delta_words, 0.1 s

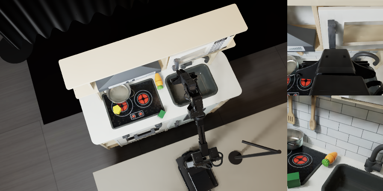R 142 1038 372, -25 57 78, 95 -2 31, 2. Camera 1425, 0 97 26, 100 0 0

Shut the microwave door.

R left 10 down 2 away 9 tipnear 1 ccw 1 close 1
